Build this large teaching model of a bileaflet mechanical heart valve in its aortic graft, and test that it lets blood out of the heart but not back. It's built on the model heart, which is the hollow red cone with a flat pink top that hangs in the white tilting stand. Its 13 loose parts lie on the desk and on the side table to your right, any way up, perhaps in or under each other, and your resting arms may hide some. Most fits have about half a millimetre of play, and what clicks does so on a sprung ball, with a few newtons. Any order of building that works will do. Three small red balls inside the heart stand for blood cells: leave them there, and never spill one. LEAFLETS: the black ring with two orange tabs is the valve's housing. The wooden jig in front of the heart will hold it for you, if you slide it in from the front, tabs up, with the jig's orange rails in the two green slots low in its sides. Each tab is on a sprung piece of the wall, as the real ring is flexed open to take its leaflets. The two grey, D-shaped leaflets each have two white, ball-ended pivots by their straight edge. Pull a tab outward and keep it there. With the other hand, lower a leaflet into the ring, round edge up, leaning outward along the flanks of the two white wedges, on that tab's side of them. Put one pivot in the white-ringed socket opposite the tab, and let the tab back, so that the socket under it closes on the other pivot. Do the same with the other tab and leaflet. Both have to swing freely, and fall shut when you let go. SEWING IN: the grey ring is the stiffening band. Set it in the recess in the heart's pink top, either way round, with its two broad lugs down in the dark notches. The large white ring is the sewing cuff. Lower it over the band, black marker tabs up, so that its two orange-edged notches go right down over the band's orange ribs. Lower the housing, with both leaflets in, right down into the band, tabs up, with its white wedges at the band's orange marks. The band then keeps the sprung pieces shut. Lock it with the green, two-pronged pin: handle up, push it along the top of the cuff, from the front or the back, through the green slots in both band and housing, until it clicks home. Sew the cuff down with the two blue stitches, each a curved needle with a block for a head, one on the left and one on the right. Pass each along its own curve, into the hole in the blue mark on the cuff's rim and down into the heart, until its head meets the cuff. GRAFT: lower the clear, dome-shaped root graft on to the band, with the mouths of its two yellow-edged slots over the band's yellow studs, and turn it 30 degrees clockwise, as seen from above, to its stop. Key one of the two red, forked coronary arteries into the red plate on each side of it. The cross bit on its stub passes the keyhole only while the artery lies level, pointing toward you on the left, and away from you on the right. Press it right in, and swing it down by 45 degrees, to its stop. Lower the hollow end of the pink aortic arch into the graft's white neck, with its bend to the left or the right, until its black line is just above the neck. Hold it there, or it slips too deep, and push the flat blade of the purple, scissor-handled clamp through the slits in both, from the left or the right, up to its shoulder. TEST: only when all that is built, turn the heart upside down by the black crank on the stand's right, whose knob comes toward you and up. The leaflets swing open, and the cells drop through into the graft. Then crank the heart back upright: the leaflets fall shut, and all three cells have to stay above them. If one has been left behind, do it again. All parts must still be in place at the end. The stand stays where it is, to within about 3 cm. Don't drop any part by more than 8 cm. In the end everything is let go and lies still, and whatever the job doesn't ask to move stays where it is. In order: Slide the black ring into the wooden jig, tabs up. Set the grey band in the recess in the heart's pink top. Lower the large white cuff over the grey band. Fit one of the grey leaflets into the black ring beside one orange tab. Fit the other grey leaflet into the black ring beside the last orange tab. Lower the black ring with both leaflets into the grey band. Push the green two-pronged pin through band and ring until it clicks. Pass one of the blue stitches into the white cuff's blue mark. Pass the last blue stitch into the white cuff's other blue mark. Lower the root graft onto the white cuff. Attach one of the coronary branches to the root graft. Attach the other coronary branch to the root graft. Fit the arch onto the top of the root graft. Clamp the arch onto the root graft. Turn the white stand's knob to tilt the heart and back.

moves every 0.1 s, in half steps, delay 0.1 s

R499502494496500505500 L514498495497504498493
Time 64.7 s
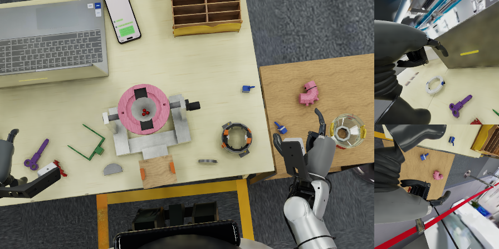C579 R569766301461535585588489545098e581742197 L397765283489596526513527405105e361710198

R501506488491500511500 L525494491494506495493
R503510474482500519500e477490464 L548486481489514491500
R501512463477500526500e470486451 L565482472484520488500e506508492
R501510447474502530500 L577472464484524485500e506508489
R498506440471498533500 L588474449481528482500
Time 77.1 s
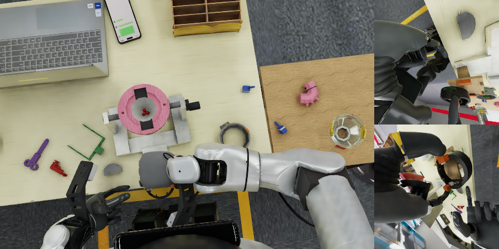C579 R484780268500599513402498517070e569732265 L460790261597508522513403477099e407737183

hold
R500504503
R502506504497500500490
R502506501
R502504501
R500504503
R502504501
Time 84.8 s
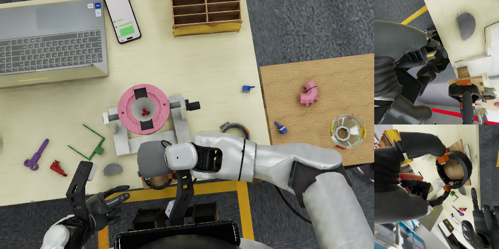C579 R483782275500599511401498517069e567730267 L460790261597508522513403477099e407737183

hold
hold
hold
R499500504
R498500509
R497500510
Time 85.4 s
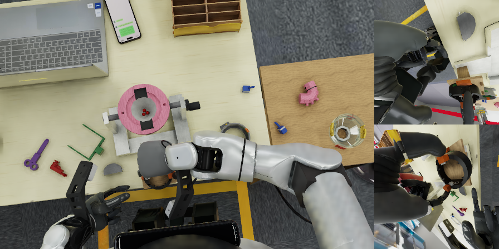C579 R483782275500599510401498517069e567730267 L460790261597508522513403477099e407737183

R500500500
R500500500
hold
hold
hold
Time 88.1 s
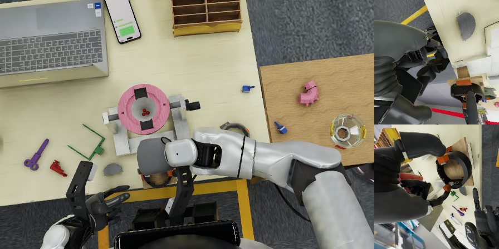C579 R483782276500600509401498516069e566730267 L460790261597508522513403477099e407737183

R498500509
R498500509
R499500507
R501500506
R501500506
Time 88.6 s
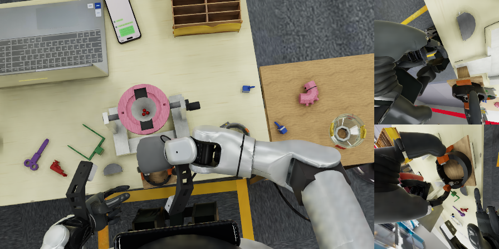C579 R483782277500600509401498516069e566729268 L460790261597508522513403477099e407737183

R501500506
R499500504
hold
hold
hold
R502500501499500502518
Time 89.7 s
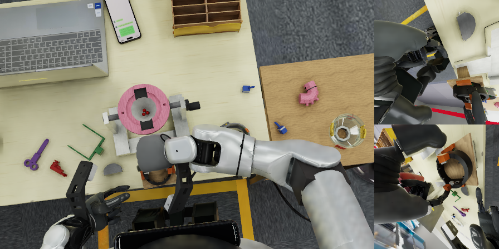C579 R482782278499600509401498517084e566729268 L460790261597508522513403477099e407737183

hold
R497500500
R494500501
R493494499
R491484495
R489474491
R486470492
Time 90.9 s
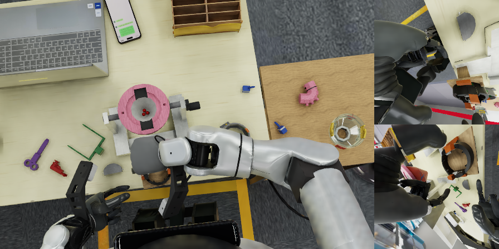C579 R480774275500600509402499518084e564728269 L460790261597508522513403477099e407737183

R492490497
R494494498
R495496496
R497496498
R497496498
R497496498
R496498499
hold
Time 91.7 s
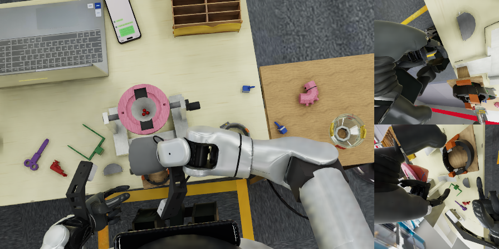C579 R479772275500600509401498517084e564728270 L460790261597508522513403477099e407737183

hold
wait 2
R516496502496504502500
R530490503493510502500
R560494517486526505506
R581498526482538506506
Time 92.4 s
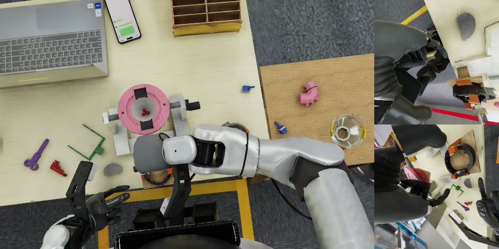C579 R483770276498600505403497523085e569728268 L460790261597508522513403477099e407737183

R594530546483542505508
R589554555483542505507
R592570557488540503506
R592572554492534501500
R596568550493528499500
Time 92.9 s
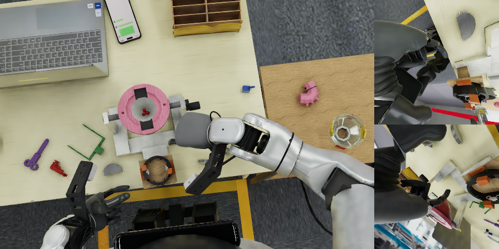C579 R504780289492600495417496555094e586732260 L460790261597508522513403477099e407737183

R600562548496524499500
R597552538498520499500
R591542530500516497500
R575530521500512497500
R564524515501510498500
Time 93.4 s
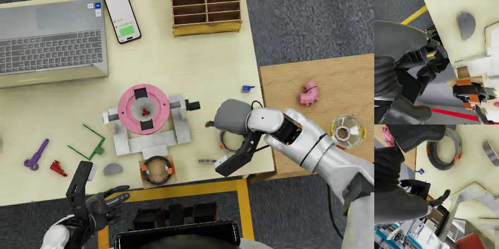C579 R527792300490599495428497570094e596731255 L460790261597508522513403477099e407737183

R547518509501506498500
R536514506
R516506502
R507502501
hold
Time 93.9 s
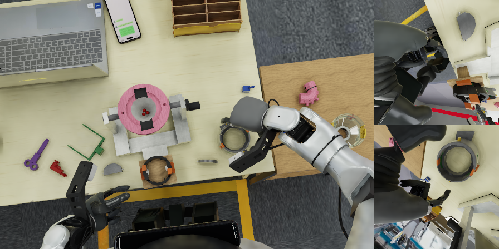C579 R536795302491600496431497572094e599730253 L460790261597508522513403477099e407737183

hold
R501514498
R500528497500502500500
R497534495
R495534493
R497528495
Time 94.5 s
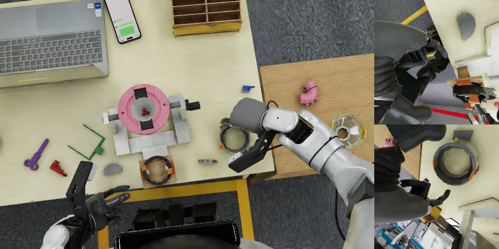C579 R536800303491600497432496573094e597731253 L460790261597508522513403477099e407737183

R497524495
R497518495
R498512493
R499508494e499496507
R501506496e501494508
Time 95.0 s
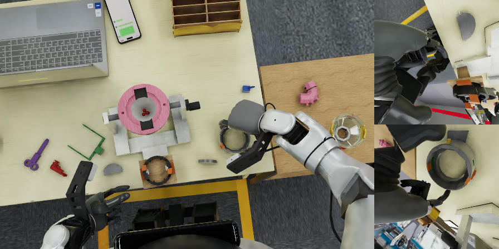C579 R535804302491599496432496573094e594733253 L460790261597508522513403477099e407737183

hold
hold
hold
hold
R500500500498500499460
R500500500498500499460
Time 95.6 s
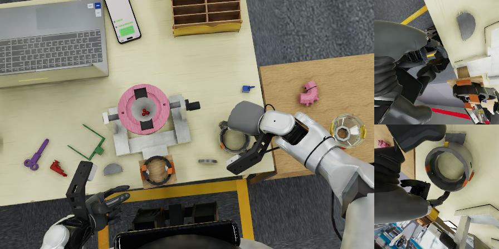C579 R535804302491600496432497573089e595732254 L460790261597508522513403477099e407737183

R500500500500500500460
R500500500500500500460
R498500499500500500460
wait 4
R500486500
R500472500
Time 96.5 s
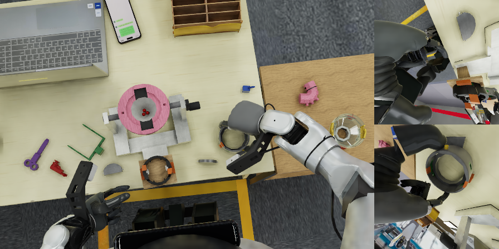C579 R535804302491600496431497573083e595732254 L460790261597508522513403477099e407737183

R502462501
R502458504
R501464506
R501472506
R500484503
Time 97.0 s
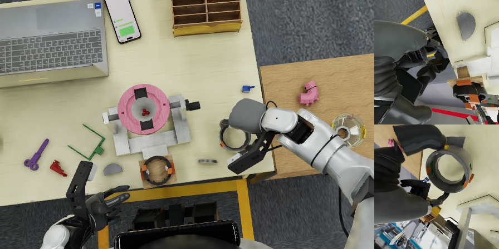C579 R535795301492600495431498573083e599729254 L460790261597508522513403477099e407737183

R502494504
R502498504
R500498503
R500498503
R502498504
R500498503
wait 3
R491482505499502504490 L496488512503502500500
R483466509498506509490 L491474524506504499500
R465436516496510515490 L483448545511508499500
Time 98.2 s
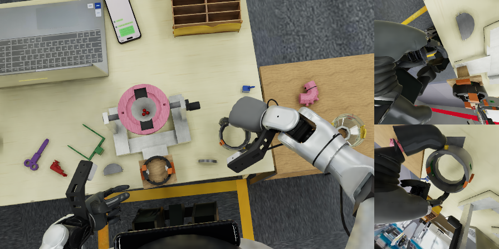C579 R534792302489599495433496574083e600729254 L460789262598507521512404476099e405737184

R452414519494512521490 L477430556515512497500e439494546
R441396523496510522490 L475410564520516498500e422488561
R437392522495510519490 L467400568520520500500
R429390523499512514490 L473390563520528500500
R424392522500512513490 L480388555519534502500
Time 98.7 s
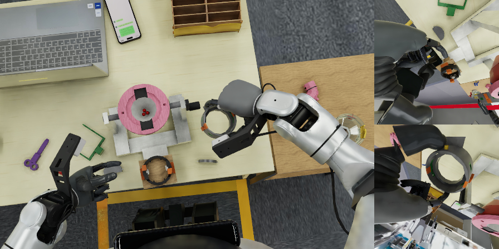C579 R521769307473596492443491582082e597728257 L456768274600501507504407464099e392734197

R412402528503516505490 L466398570521540512500
R403414536505520497490 L452406590525542517500
R385440530503522490490 L450446616527534521500
R373466525502524481490 L456484633528526522500e501444625
R376496502498514480490 L480514616521520519500
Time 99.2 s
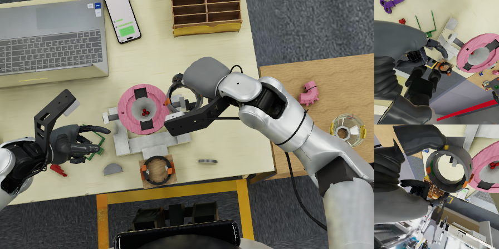C579 R498750316477597499460491591082e578729266 L449752292596512473497413451099e375719226

R387512485496504482490 L496522599518516516500
R414526476497498485490 L511532567511514511500
R434524474497496490490 L515532550508512509500e540480562
R468526485497498495490 L514524531505508507500e527478549
R488526493 L507506531506504505500
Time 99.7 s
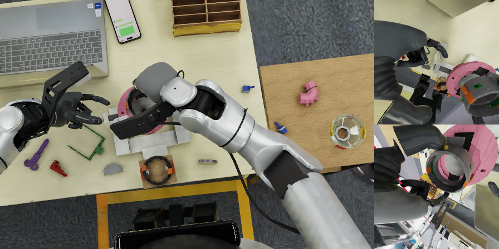C579 R477755313490599497463499593082e553728268 L448761309589527463500418442099e383715245

R500516500e494510488 L506500515
R501508498e494508488 L506500505
R497502495
R498502496
R498502496
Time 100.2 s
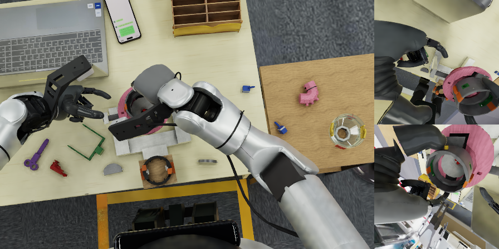C579 R476757313491600497463500593082e552729266 L448762312588529462501419441098e386713248

R498502496
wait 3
R498504499
R498506499
R498506499
R498504499
hold
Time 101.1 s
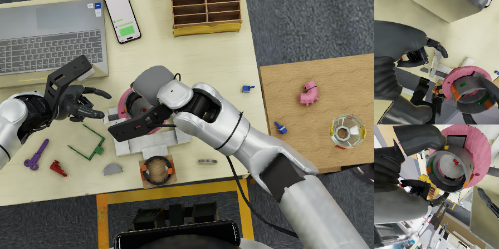C579 R476758313490599497463500593082e551729266 L448762312588529462501419441098e386713248

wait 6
R501500498
R501502498
R500504500
hold
R502504501
R502504501
R503506500
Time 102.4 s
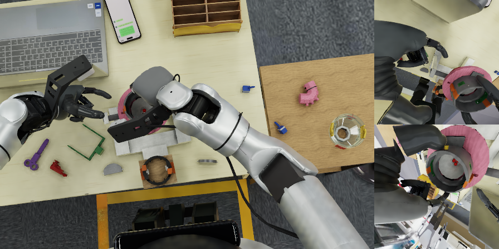C579 R475758313490599497462499593082e551729266 L448762312588529462501419441098e386713248

R503506500e497508490
R503508500e497508490
R500500500500500500490
hold
hold
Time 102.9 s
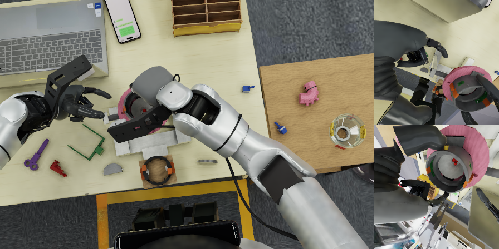C579 R475759313490599497462499593082e551730265 L448762312588529462501419441098e386713248

hold
hold
R503498500
R503498500498502499490
R504498501
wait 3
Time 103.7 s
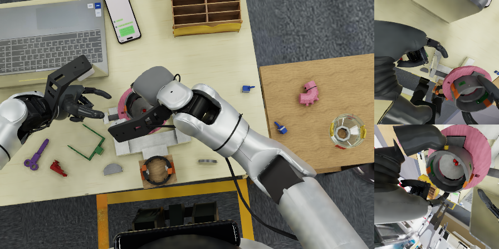C579 R476759313491600497463500593082e551730265 L448762312588529462501419441098e386713248

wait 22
R500502500
R500504500
R500504500
R501506498
R501506498
R500506500
R500506500
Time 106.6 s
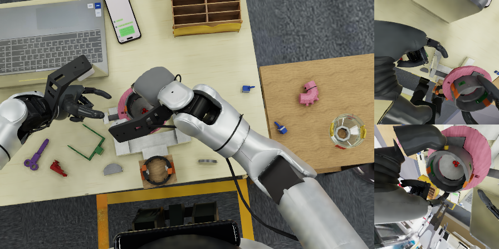C579 R476759313490599496463500593082e551730265 L448762312588529462501419441098e386713248

R500506500
R500506500
R500508500
R500508500
R500500500
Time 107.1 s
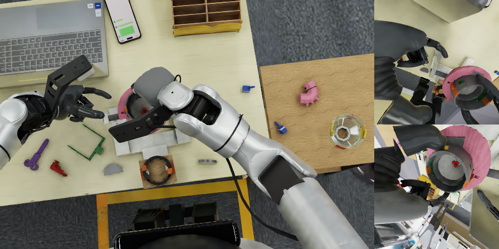C579 R476760313490599497463500593082e551730265 L448762312588529462501419441098e386713248

hold
R500498500
hold
hold
hold
R500500500500500500518
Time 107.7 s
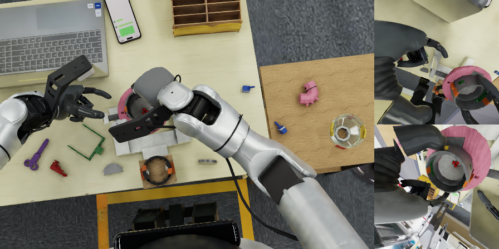C579 R476760313491599497463500593082e551730265 L448762312588529462501419441098e386713248

R500500500500500500518
R500500500500500500516
hold
hold
hold
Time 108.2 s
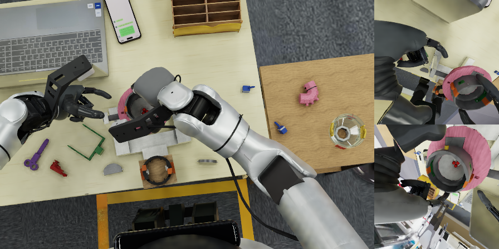C579 R476760312491600496463500593094e551730265 L448762312588529462501419441098e386713248

hold
R499500502
R499500504
R501492506
R502484507
R504478508
R505474509
R507468513
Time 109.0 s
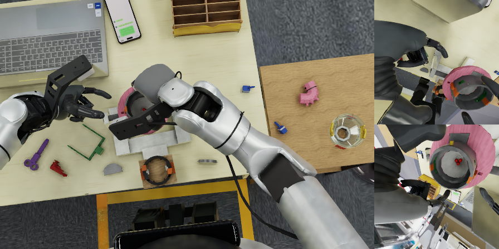C579 R476757314491600496463500593095e551729266 L448762312588529462501419441098e386713248

R508462516
R507468513
R505474509
R503486505
R500494503
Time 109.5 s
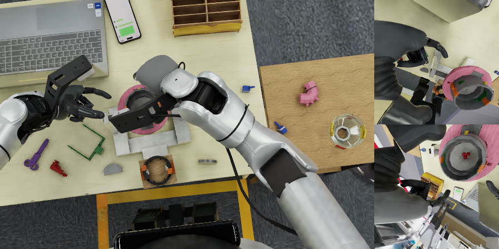C579 R478750316491600496463500593095e551727268 L448762312588529462501419441098e386713248

hold
hold
R493484505506496505500 L487508495502498504500
R487470510511494509500 L475518490504496508500
R478442516523488513490 L448536479505492517492
R469420517534482519490 L430546473508490522492
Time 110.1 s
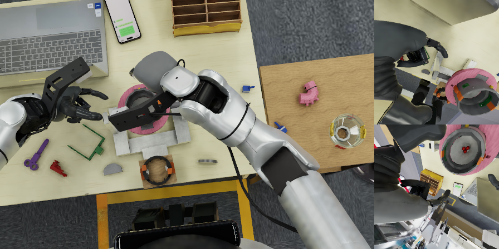C579 R476745318486599502460492591093e552725270 L445764311587534464505421439097e383713246

R465402508541476522486 L408554466512488527489
R463396499545470520490 L396556461514486531492
R464396484546466519486 L388552461515486532489
R468400473545464517490 L387548460517490534492
R475410457543460513487 L384542460518494535489
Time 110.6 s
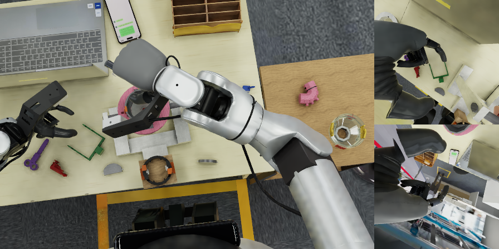C579 R466719316462587530444452568068e557719277 L422776304578559479531436430076e372712234

R478416447544460512491 L383536461520496536492e466496440
R483430438544458509487 L380532465520498539488e470496441
R489440430542456505490 L384536457519502540490
R497452426542456502489 L383530461519508543486
R500460422542456502492 L379526466519512543490
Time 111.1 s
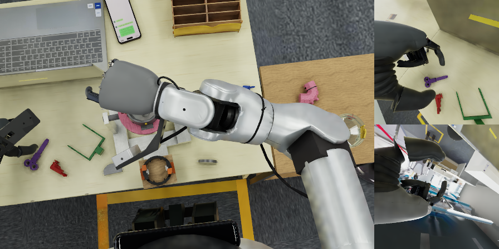C579 R461698298438566541432428513042e563710283 L391785295548587496548470417048e364710222

R509476418540456498500 L382524466518518545495
R515486416541456494500 L384526463514522547500
R521496425538458494500 L399524467508524542500e497504478
R525502433533462493500 L412524469503524535500e504510482
R524508447526470493500 L436532462497520526500
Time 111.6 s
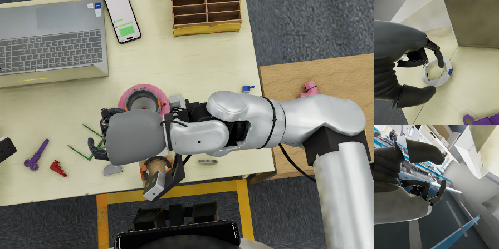C579 R464695279425556535434433466038e567703286 L366789289515599502536496407042e362708217

R521508458522476494500 L452526470496516522500
R517508472517484495500 L467516484498512516500
R512508481511488496500e512476507 L476508491500508510500
R506504492507494498500e508480506 L490504497
R503502500
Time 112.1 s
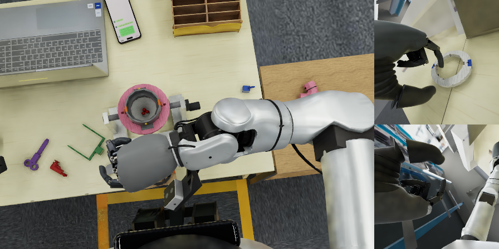C579 R468696270422554530439443445038e570699287 L356794284500600498525499403042e363710217

hold
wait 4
L501514498
L501528498
L507538498
L507538498
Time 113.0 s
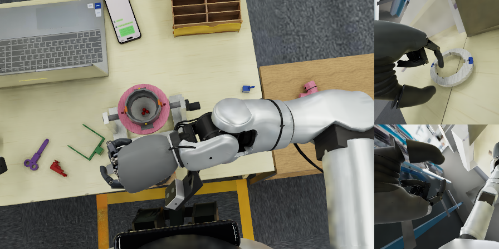C579 R468696270422554531439443444038e571698288 L356798284499600499525499403042e365712219

L507532498500500497494
L507526498500500497494
L507518501500500500490
L505510504500500500492
L503504502
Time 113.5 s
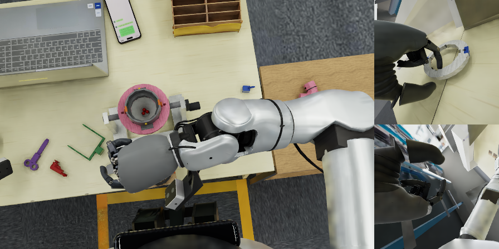C579 R468696270422554531439443444038e571698288 L357804283499600498524499403029e371718222

hold
hold
hold
L500500500500498500474
L500500500500498500474
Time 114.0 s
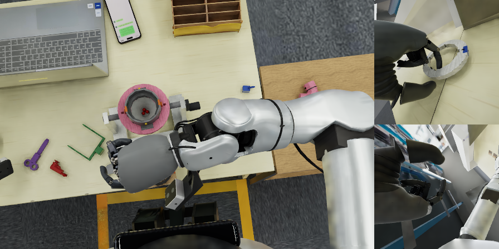C579 R468696270422554531439443444038e571698288 L357804283499600499524499403022e372718222

L500500500500500500486
L498500499500500500487
L498500499500500500487
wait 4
L498488499
L498474499
L496462499
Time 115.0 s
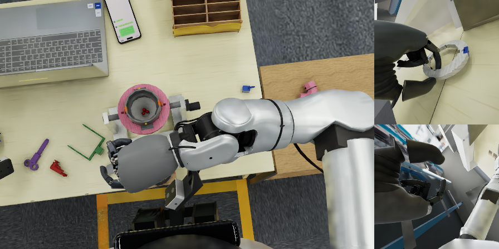C579 R468696270422554531439443444038e571698288 L357803283500600499525499403016e370717221

L494456498
L494462498
L492470497
L494484498
L496494499e499502492
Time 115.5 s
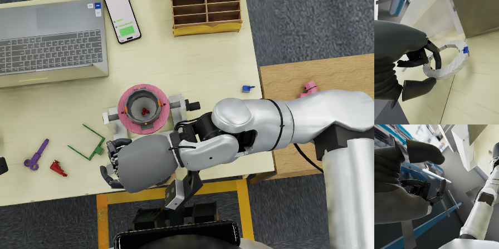C579 R468696270422554531439443444038e571698288 L357794283499600499525499403016e363710217

L500500500e503506492
L507506495
L507504498
hold
hold
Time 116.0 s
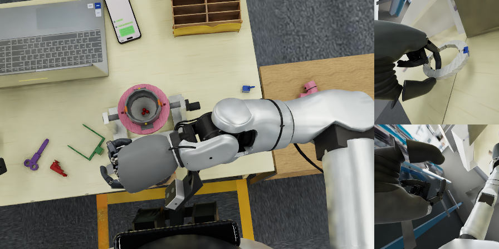C579 R468696270422554531439443444038e571698288 L356795283499600498525499403016e363710216

hold
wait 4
L511494509498496493490
L522488520495492486490
R500502500499500502500 L548474540494488475490
R500504500 L568462553492484465490
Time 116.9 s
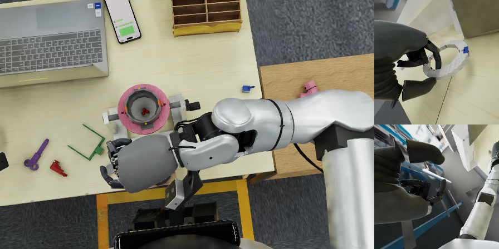C579 R468696270422554531439443444038e571698288 L360793286507600496529494404016e363710217

R502506501496500502500 L588450556489488459490
R502504501 L597442551486492456490
R500506503496502502500 L603434543483498456490
R500506503496502505500 L604432533483502456490
R500508503496500505500 L601426523485506460490
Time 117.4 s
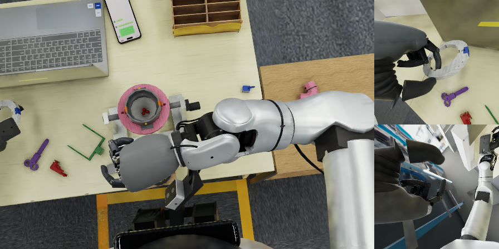C579 R469697270421553530440441446038e572699287 L384780297545588484529468410016e363708222

R500510503495500503500 L600424515484512462490
R502510504495502503500 L596418504483516464490
R502510504495502503500 L592414499484518465490
R500508503 L588412488486520466490
R500508503498502503500 L585410483486524469490
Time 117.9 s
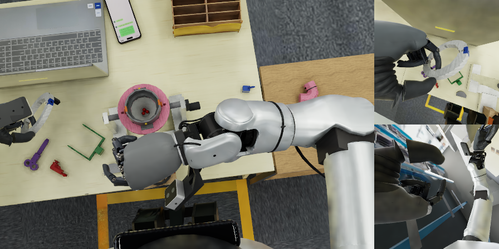C579 R469699271419551529442437448038e573702286 L410759297568563464504447415016e363706227

R502508504496502505500 L578408472488528470490
R502508501 L573404468488528470490e506498515
R502508501496502502500 L565402459488530473490e503494515
R500506503 L564406451488534473490
R502506501498500503500 L552404447490536474490
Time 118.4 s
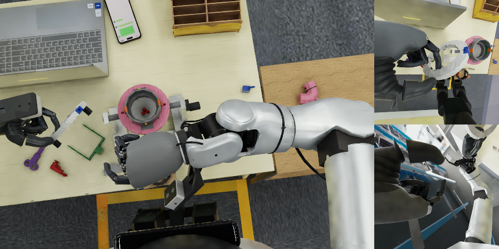C579 R469700272418550529442435451038e574705285 L429735288570537438467440427016e364703231

R502506501 L544402443491536475490
R500508503496502502500 L533412445493534479490
R500506503 L521420448494532482490
R502504501 L512436456495526486490e491456518
R502504501 L507448465497522490490e489454517
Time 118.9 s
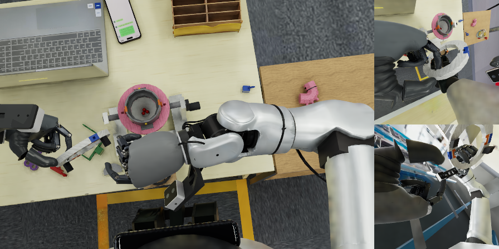C579 R470701272418549528443433452038e575706284 L439713273552517416435445448016e364698235

L500456480502514494490
L501468486502510494490
L499486492500506497490
Re498510496 L500496497
Re498510496
